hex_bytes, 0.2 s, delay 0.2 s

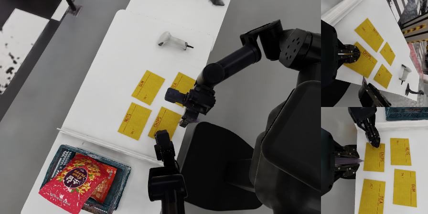R 113 967 208, -15 98 -13, 35 18 92, 21. L -1 1009 150, -16 75 64, 97 0 24, 0. Camera 1044, 0 96 27, 100 0 0

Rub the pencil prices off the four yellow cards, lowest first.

8548817E17F48587EFFFF8207FA7B3800800800FFF
